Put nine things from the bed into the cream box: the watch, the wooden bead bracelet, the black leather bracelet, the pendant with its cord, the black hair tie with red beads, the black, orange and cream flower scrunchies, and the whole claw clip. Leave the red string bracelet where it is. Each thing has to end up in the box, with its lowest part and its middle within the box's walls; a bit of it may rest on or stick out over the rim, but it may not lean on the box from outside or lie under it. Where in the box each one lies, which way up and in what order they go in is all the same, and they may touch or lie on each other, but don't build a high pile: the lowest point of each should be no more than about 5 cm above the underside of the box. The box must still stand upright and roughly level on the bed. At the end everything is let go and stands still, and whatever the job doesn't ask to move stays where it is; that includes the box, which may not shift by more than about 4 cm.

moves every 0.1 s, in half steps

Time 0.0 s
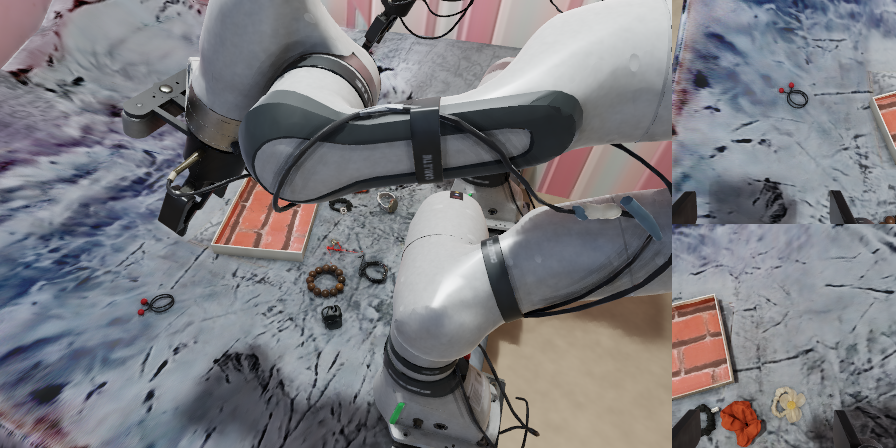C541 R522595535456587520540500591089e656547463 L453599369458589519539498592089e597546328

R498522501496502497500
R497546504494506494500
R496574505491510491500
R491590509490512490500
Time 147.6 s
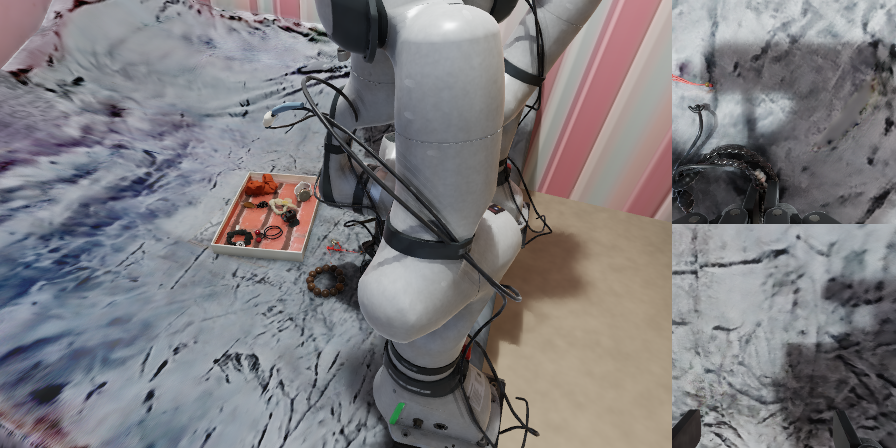C541 R528643556500600500529500596089e609520487 L534691430499600500596501529009e525526377

L492436502
L463418500498506505491
L433406494499508510491e655462389
L430424482497508515491e637470405
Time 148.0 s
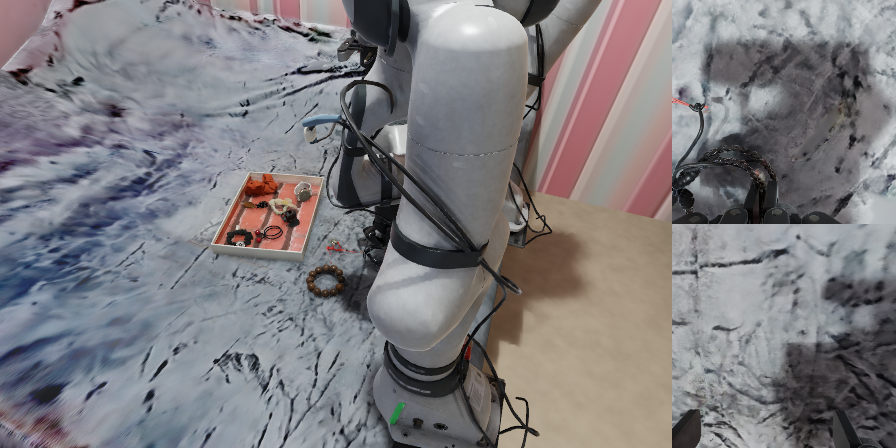C541 R528643556500600500529500596089e609520487 L535682436505600501595495531008e533522370

L443446475497508515491
L461468471496506514491
L478486469495506507491
L484496468493504504492
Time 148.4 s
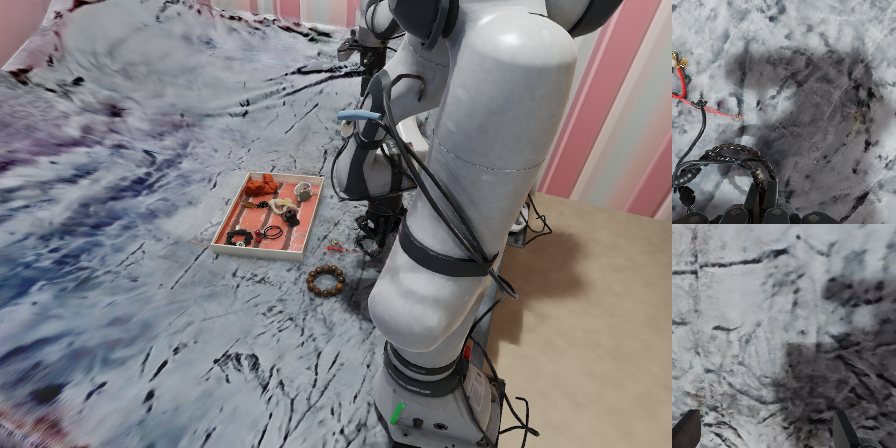C541 R528643556500600500529500596089e609520487 L530677436500600502596499529008e542521364

L487498468495504503492
L488498470495504503492
L488496475496504505492
L489496483497502504492
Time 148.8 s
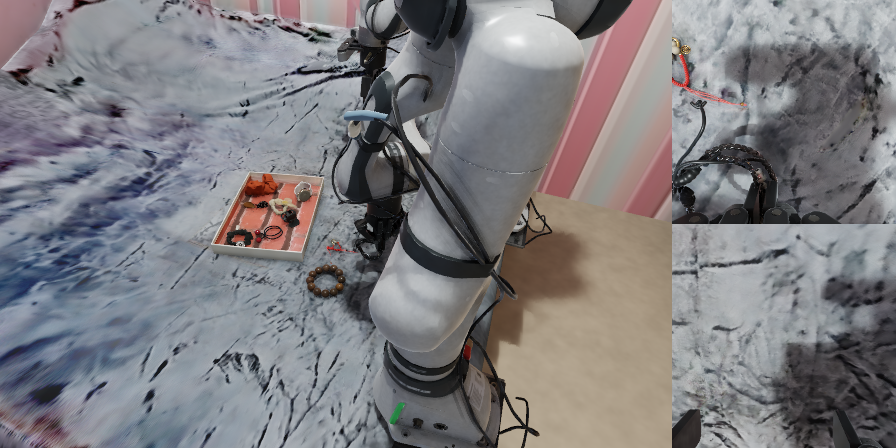C541 R528643556500600500529500596089e609520487 L530677433500600500596500528008e544520363

L493494492
L497496499
hold
hold
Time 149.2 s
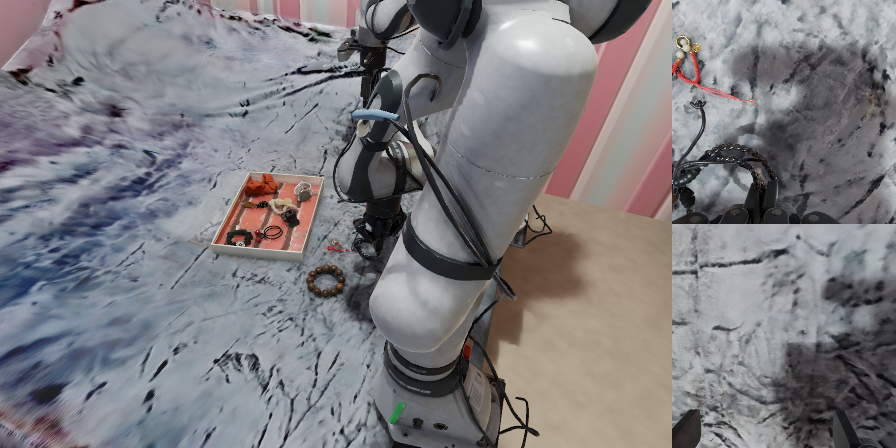C541 R528643556500600500529500596089e609520487 L528676432498600500596501528008e546520361

L504504503
L504504503
L504504503
L504504503
L504504503
L504504503
L504504503
L502502503
L500500504
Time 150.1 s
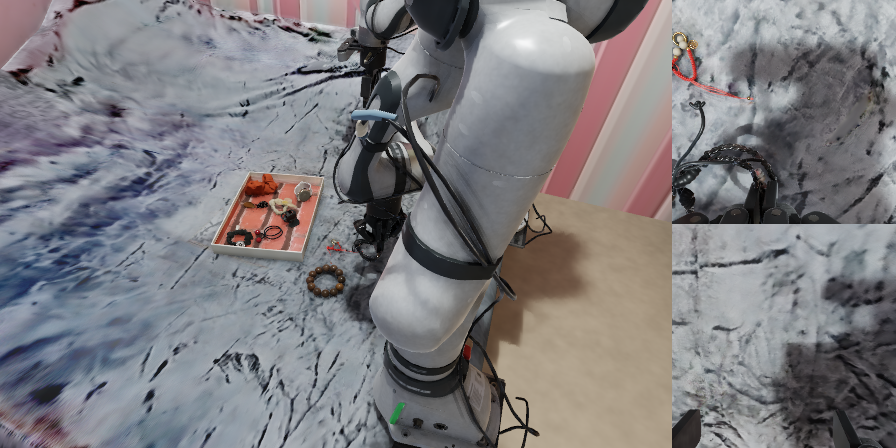C541 R528643556500600500529500596089e609520487 L529676432499600499596501528008e546520361

L500500504
L499498507
L499498507
L498498505
hold
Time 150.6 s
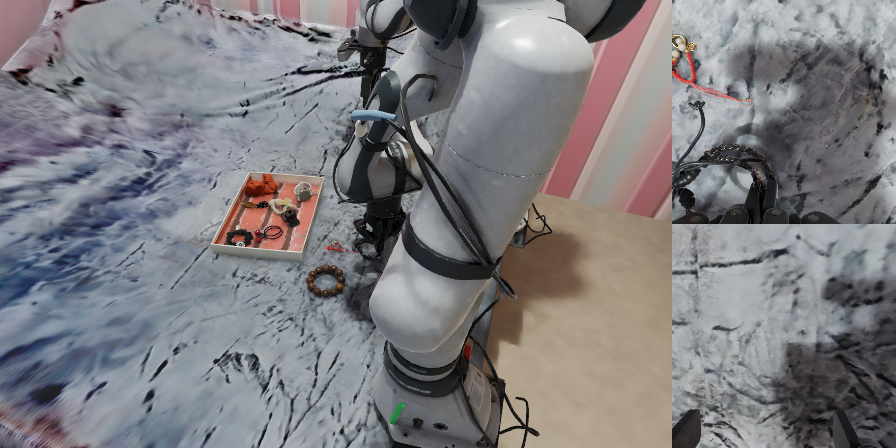C541 R528643556500600500529500596089e609520487 L529676432499600500596501528008e545520362

hold
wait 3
L486488508500494500492
L471474514500488500492
L447470525500480500492
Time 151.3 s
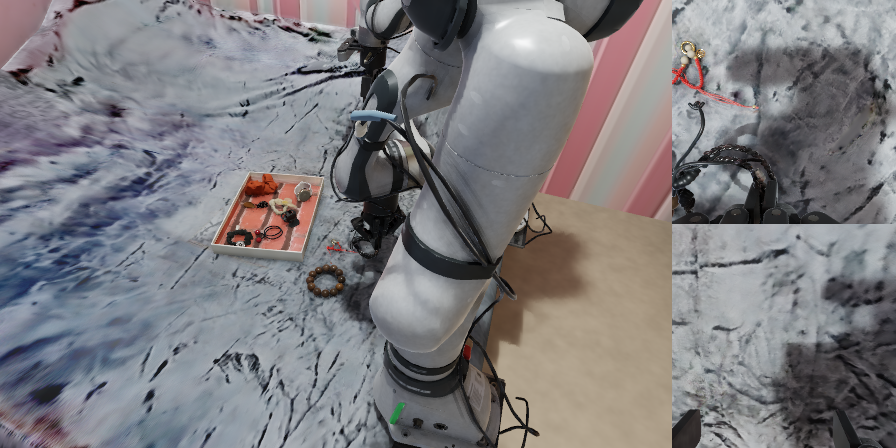C541 R528643556500600500529500596089e609520487 L527676433500600501596500530008e545520362

L429468528498474501492
L428472526497474502492
L422478528497472502492
L422484529496470500492
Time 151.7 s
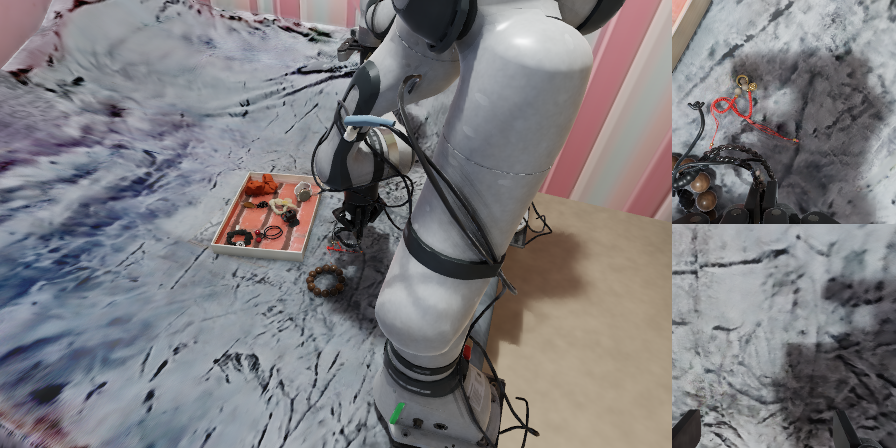C541 R528643556500600500529500596089e609520487 L516672438499600502591500541008e543520362

L422490532495468498492
L419494536495466496492
L419496540495466496492
L422498541494466494492
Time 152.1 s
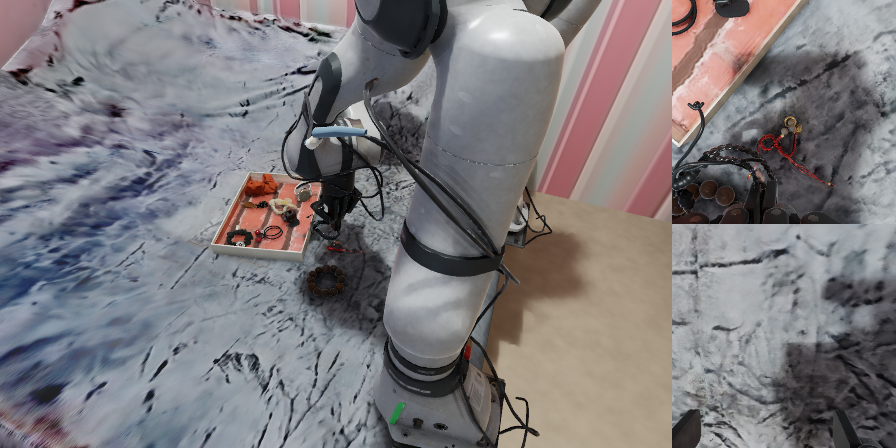C541 R528643556500600500529500596089e609520487 L501669444497600502583501556008e533521365

L422500541494466494492
L421500544497466495492
L421500544497468495492
L423512543495466496492
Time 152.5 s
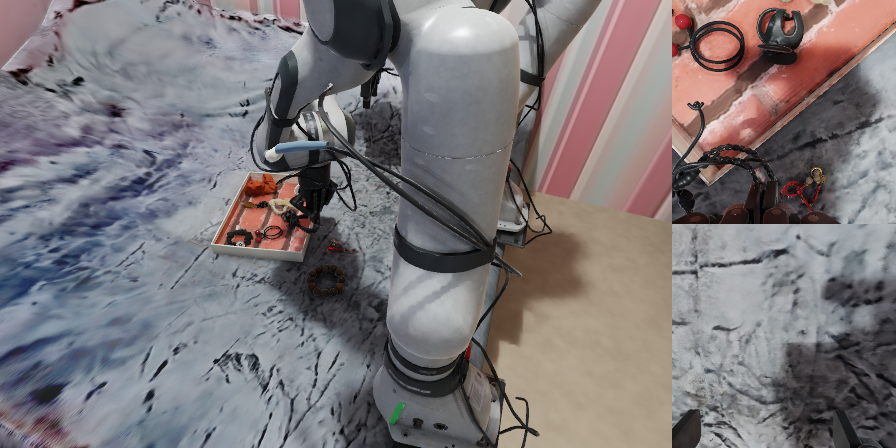C541 R528643556500600500529500596089e609520487 L488669450498600502573500568008e520524368

L424524540495466496492
L430532539495468496492
L449554535495470496492
L468564529495472496492
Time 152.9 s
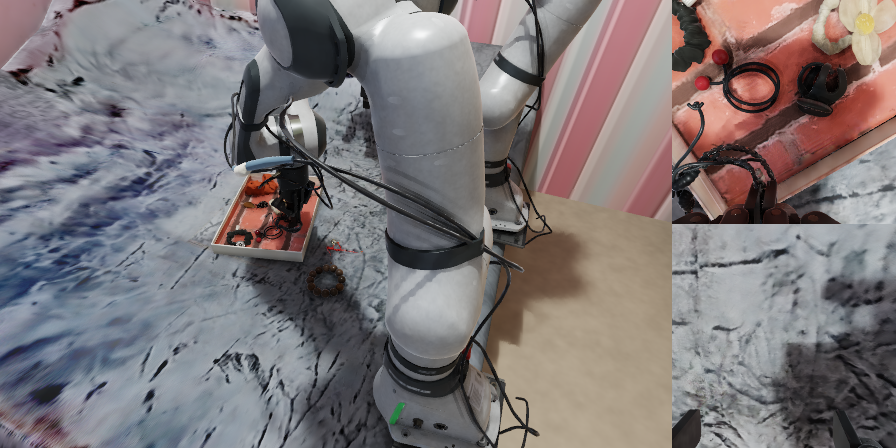C541 R528643556500600500529500596089e609520487 L477674454499600502562499579008e509529372

L483568523496476497493
L494552522497482499493
L497542520498488501493
L499532519499494503493
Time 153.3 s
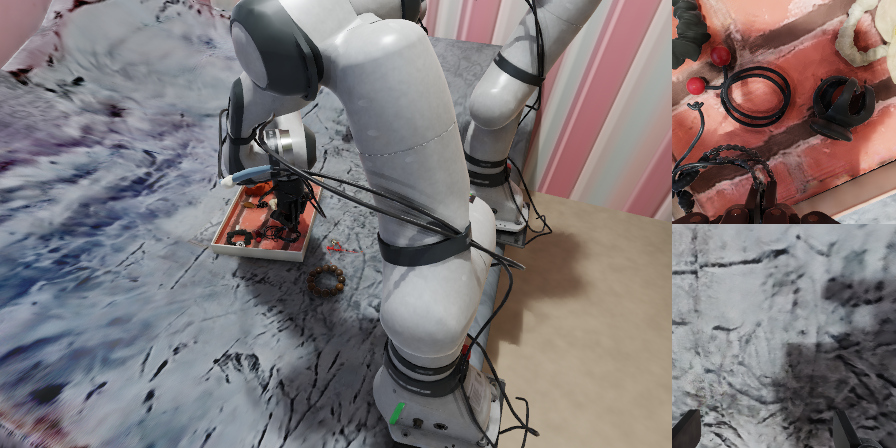C541 R528643556500600500529500596089e609520487 L475683455501600500555499584007e501534376

L498526517
L500522516
L499518514
L501510513
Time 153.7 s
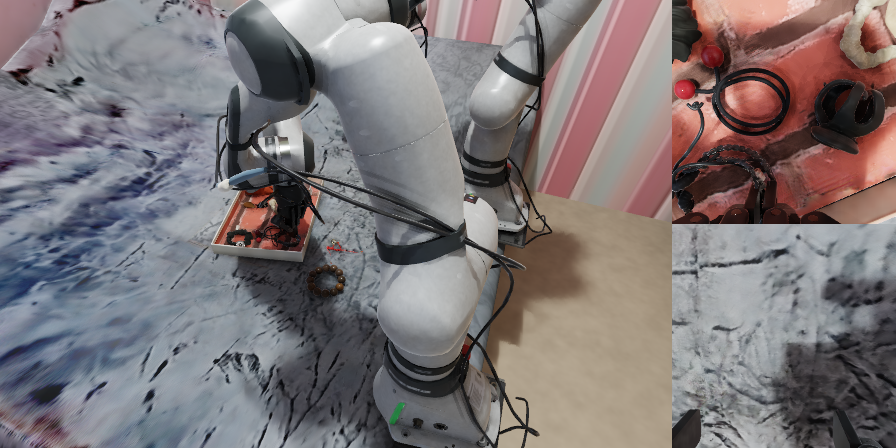C541 R528643556500600500529500596089e609520487 L475687455501600500555500584007e499537379

L500508512
L500508512
L500512512
L502510512
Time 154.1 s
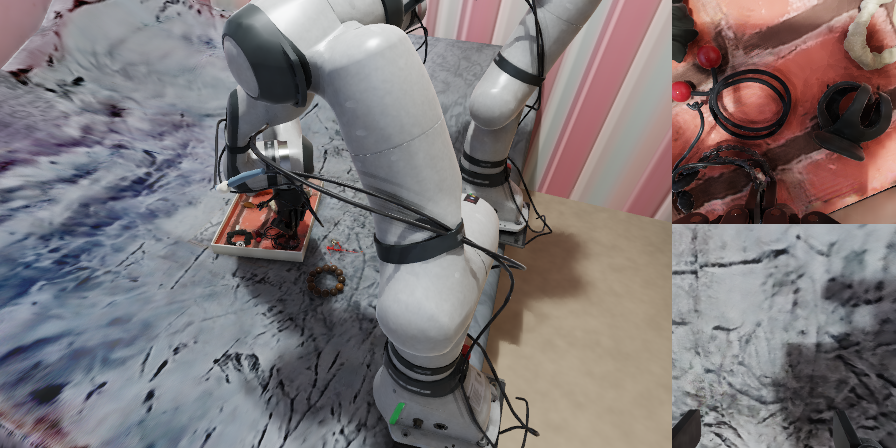C541 R528643556500600500529500596089e609520487 L474689455501600500555500584007e498538380

L502504512
L502498512
L502496512
L502496512
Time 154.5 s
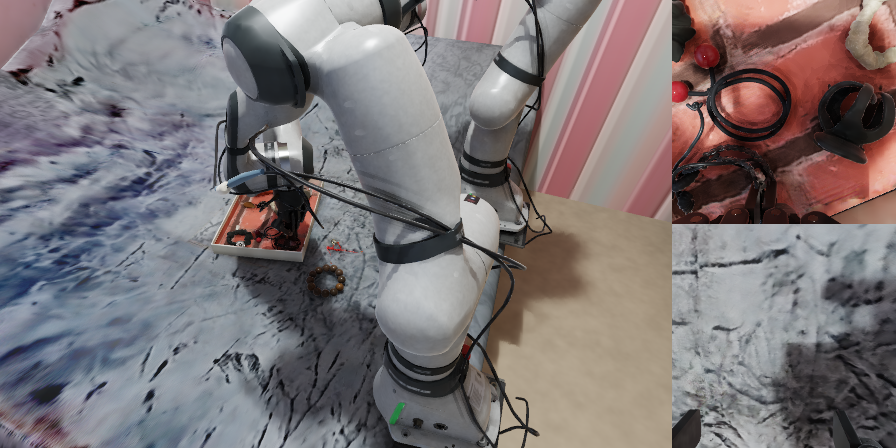C541 R528643556500600500529500596089e609520487 L474690456501600499555500584007e497539380

L502496512502498503518
L501498511502498503518
L502498508501500502518
L501498502500500500508
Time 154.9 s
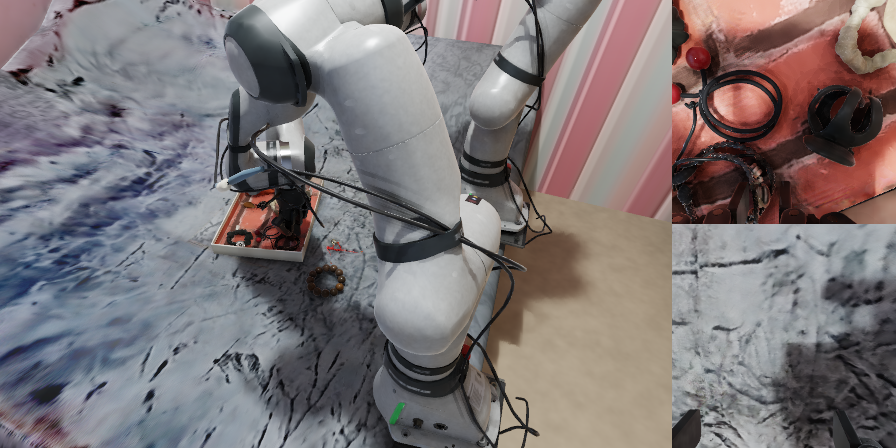C541 R528643556500600500529500596089e609520487 L475690457500600500554500584026e498539381

hold
L498500497
L498500497
hold
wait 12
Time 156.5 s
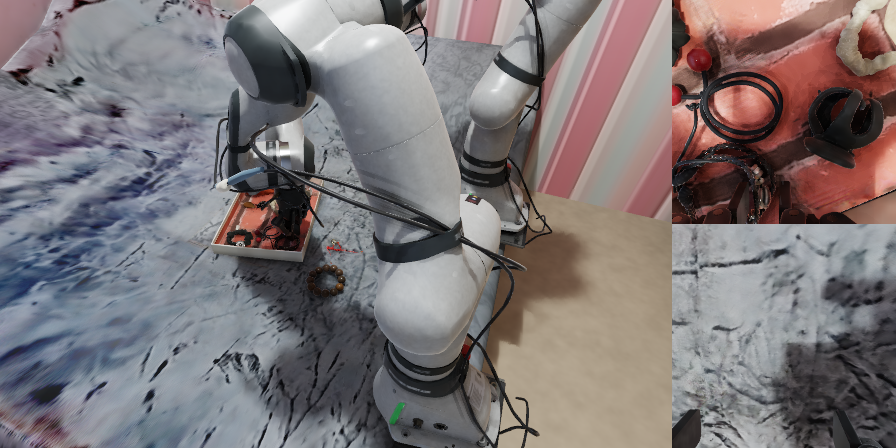C541 R528643556500600500529500596089e609520487 L475690457500600500554500584026e498539381

hold
hold
L501480497
L503460496
L512430484500506500500
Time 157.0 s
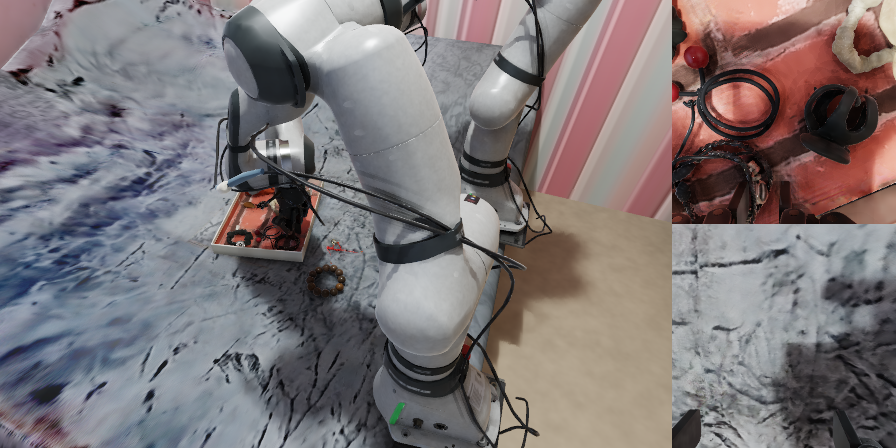C541 R528643556500600500529500596089e609520487 L475689457501600500554499584026e497539380

L520404470499512503500
L537412443498518505522
L553432418499522507522
L559458405498520508519
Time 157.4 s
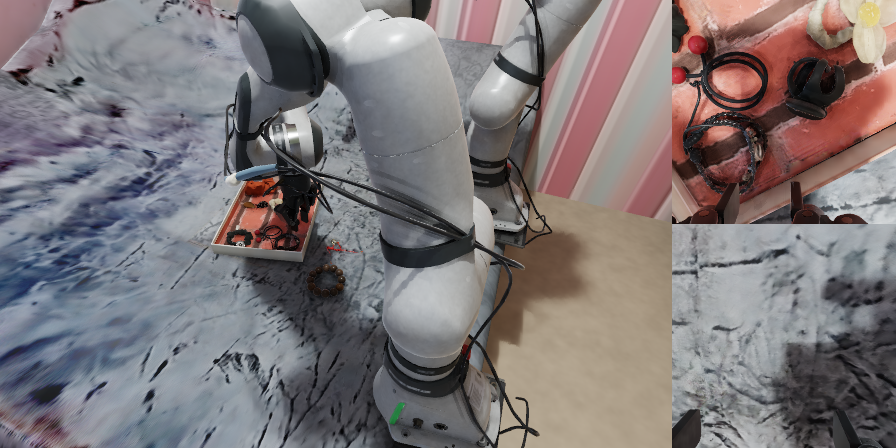C541 R528643556500600500529500596089e609520487 L481679454503600501561498579043e505532374

L564480401497520506508
L561494404501520506500
L557500413504520507500
L555504414504520507500
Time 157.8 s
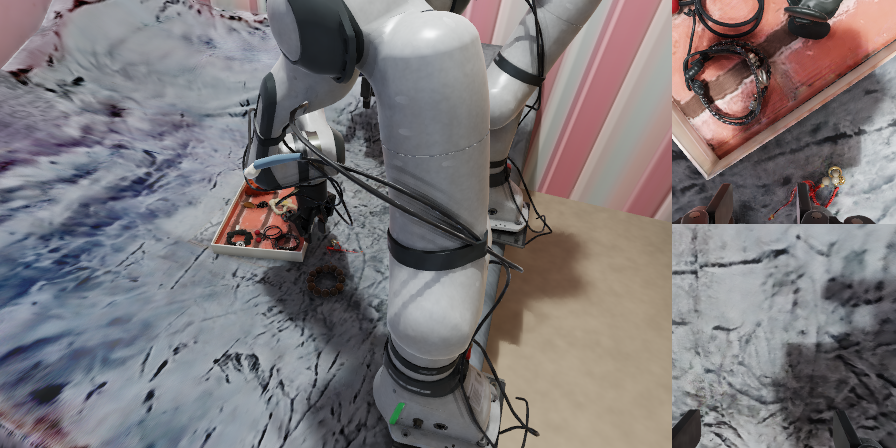C541 R528643556500600500529500596089e609520487 L491679443504600499569498573048e513526370

L554506415505520509500
L549504420505520509500
L540504428503518510500
L530502438503516510500
